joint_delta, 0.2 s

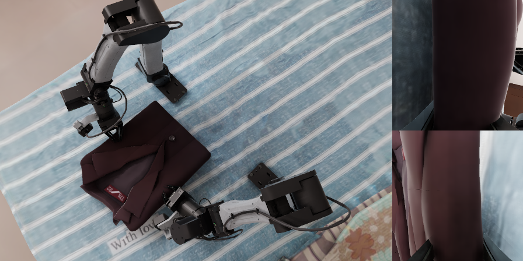R joints -17 83 29 -23 -51 3, 250 -210 233, 37 70 -61, -5 -64 -77, 35. L joints -25 92 31 12 44 -47, 249 25 247, 14 -83 -54, 0 -55 84, 32. Camera 188 94 1245, -14 -14 -98, -71 70 0

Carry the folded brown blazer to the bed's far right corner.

R516484510428441490465 L485489524465496503468
